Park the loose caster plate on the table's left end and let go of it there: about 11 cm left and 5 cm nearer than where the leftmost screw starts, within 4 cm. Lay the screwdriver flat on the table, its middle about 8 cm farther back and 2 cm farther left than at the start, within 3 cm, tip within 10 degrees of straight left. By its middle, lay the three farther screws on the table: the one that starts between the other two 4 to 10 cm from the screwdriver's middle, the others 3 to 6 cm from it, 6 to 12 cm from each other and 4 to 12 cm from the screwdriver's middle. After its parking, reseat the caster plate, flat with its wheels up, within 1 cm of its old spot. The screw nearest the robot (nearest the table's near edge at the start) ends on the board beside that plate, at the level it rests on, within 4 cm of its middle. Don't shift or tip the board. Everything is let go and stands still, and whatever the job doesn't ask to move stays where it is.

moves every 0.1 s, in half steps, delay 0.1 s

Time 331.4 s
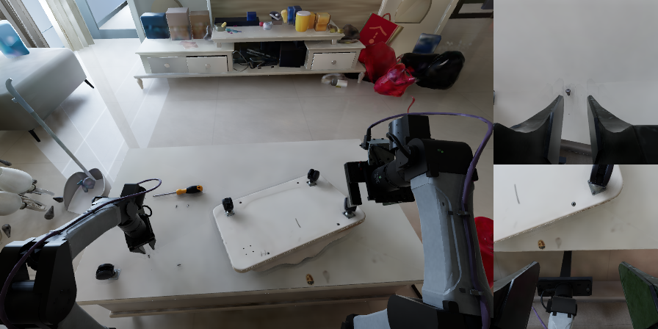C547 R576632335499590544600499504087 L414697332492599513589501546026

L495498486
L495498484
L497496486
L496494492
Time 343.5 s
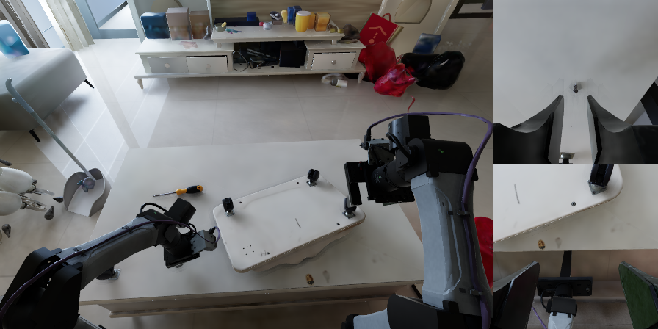C547 R576632335499590544600499504087 L443697320516599503525499403025

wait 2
L496508500
L490516497
L488524497
L488530495
L488534495
L492534498
L494532500
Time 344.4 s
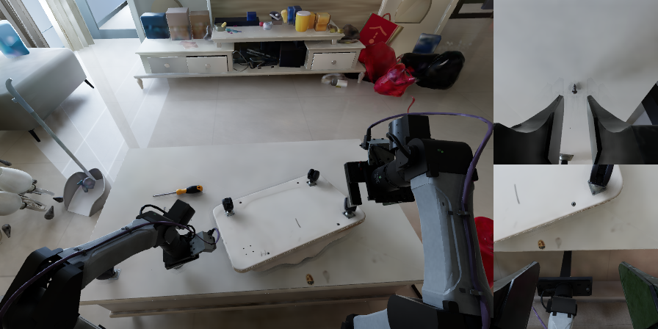C547 R576632335499590544600499504087 L442699320516599503525499403025

L494530500
L494524498
L494522498
L492520498
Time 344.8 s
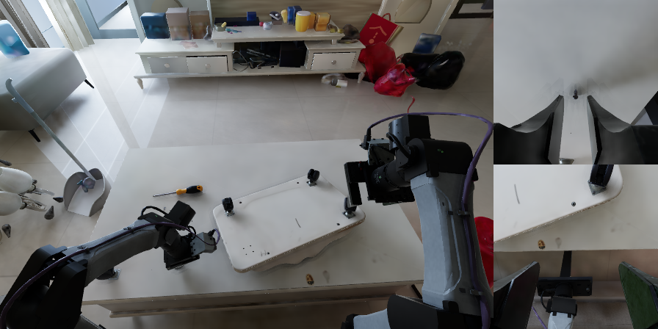C547 R576632335499590544600499504087 L443700320516599504525499403025

L492518496
L492518496
L492518494
L494514496
